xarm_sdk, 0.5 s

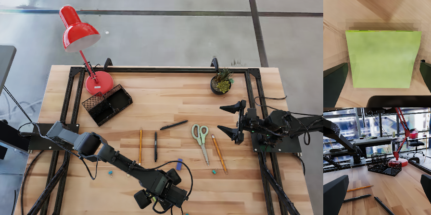R 30 -221 203, 23 97 3, 97 -23 -9, 80. L -222 23 27, -1 -2 -100, -56 83 -1, 79. Camera -304 7 1029, 41 0 -91, 1 -100 0
right.set_servo_cartesian([30.3, -221.3, 202.6, -70.7, -84.4, -32.5])
right.set_gripper_position(850)
left.set_servo_cartesian([-222.4, 22.5, 27.4, -179.1, -0.9, -145.8])
left.set_gripper_position(837)

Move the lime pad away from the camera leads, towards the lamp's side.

right.set_servo_cartesian([30.4, -221.3, 202.4, -70.7, -84.4, -32.5])
left.set_servo_cartesian([-222.8, 23.0, 17.0, -179.1, -1.1, -145.8])
left.set_gripper_position(850)
